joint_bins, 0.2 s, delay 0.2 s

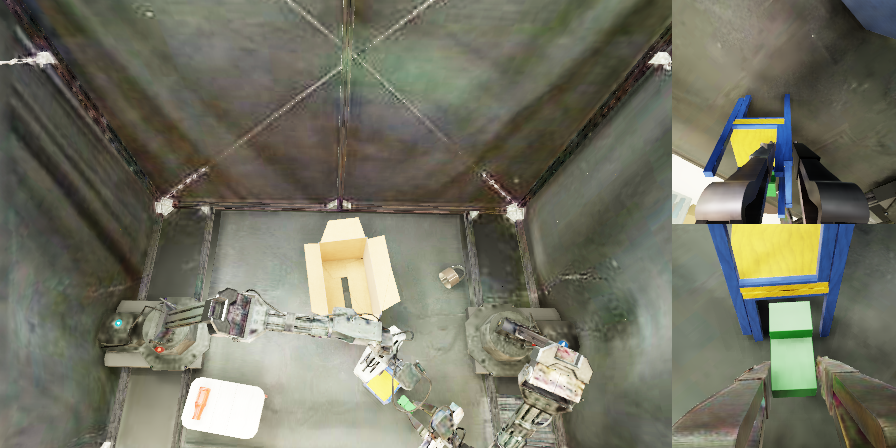R joints 66 21 32 -58 76 146, -189 -192 63, 59 64 -50, 74 -68 0, 21. L joints -5 42 -36 -10 72 39, -83 -111 105, -18 -18 -97, 74 -68 -1, 14. Camera -234 23 1239, 44 -1 -90, 2 -100 1

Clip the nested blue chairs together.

121 124 133 122 122 124 0 128 128 128 128 128 128 0
